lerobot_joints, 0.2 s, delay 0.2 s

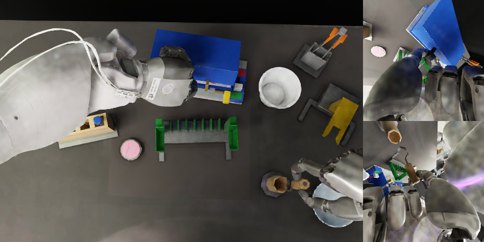R joints 160 -55 -110 123 -68 -33 29, 298 -210 202, -8 56 -82, -97 -24 -6, 15, tips -49 -75 196, -47 -98 196, -29 -70 100, -9 -76 95, 8 -85 85. L joints 121 -17 -62 83 -128 -39 8, 507 32 178, 51 -14 -85, -7 -99 12, 19, tips -44 83 192, -42 109 192, -23 78 97, -4 79 91, 17 85 83. Camera 302 11 866, 16 1 -99, 4 -100 -1
{"right_j1.pos": 159.7, "right_j2.pos": -55.2, "right_j3.pos": -110.2, "right_j4.pos": 123.3, "right_j5.pos": -68.3, "right_j6.pos": -32.6, "right_j7.pos": 28.7, "right_grip.pos": 17, "right_thumb_x.pos": -48.6, "right_thumb_y.pos": -75.5, "right_thumb_z.pos": 196.4, "right_index_x.pos": -47.0, "right_index_y.pos": -97.6, "right_index_z.pos": 196.4, "right_middle_x.pos": -29.2, "right_middle_y.pos": -70.4, "right_middle_z.pos": 100.1, "right_ring_x.pos": -9.1, "right_ring_y.pos": -75.5, "right_ring_z.pos": 95.1, "right_little_x.pos": 8.5, "right_little_y.pos": -84.8, "right_little_z.pos": 84.6, "left_j1.pos": 120.6, "left_j2.pos": -16.9, "left_j3.pos": -62.0, "left_j4.pos": 83.0, "left_j5.pos": -128.0, "left_j6.pos": -39.0, "left_j7.pos": 7.7, "left_grip.pos": 19, "left_thumb_x.pos": -43.6, "left_thumb_y.pos": 82.8, "left_thumb_z.pos": 192.0, "left_index_x.pos": -42.1, "left_index_y.pos": 108.8, "left_index_z.pos": 191.9, "left_middle_x.pos": -23.5, "left_middle_y.pos": 77.7, "left_middle_z.pos": 97.2, "left_ring_x.pos": -3.7, "left_ring_y.pos": 78.8, "left_ring_z.pos": 90.6, "left_little_x.pos": 16.5, "left_little_y.pos": 85.4, "left_little_z.pos": 83.3}

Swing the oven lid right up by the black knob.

{"right_j1.pos": 159.7, "right_j2.pos": -55.2, "right_j3.pos": -110.2, "right_j4.pos": 123.3, "right_j5.pos": -68.3, "right_j6.pos": -32.6, "right_j7.pos": 28.7, "right_grip.pos": 0, "right_thumb_x.pos": -48.8, "right_thumb_y.pos": -74.9, "right_thumb_z.pos": 196.7, "right_index_x.pos": -47.0, "right_index_y.pos": -97.8, "right_index_z.pos": 196.5, "right_middle_x.pos": -29.2, "right_middle_y.pos": -70.4, "right_middle_z.pos": 100.1, "right_ring_x.pos": -9.1, "right_ring_y.pos": -75.5, "right_ring_z.pos": 95.1, "right_little_x.pos": 8.5, "right_little_y.pos": -84.8, "right_little_z.pos": 84.6, "left_j1.pos": 121.4, "left_j2.pos": -16.2, "left_j3.pos": -61.2, "left_j4.pos": 80.1, "left_j5.pos": -126.3, "left_j6.pos": -39.7, "left_j7.pos": 10.2, "left_grip.pos": 12, "left_thumb_x.pos": -43.9, "left_thumb_y.pos": 82.0, "left_thumb_z.pos": 192.3, "left_index_x.pos": -42.1, "left_index_y.pos": 108.8, "left_index_z.pos": 191.9, "left_middle_x.pos": -23.5, "left_middle_y.pos": 77.7, "left_middle_z.pos": 97.2, "left_ring_x.pos": -3.6, "left_ring_y.pos": 78.7, "left_ring_z.pos": 90.6, "left_little_x.pos": 16.5, "left_little_y.pos": 85.4, "left_little_z.pos": 83.3}
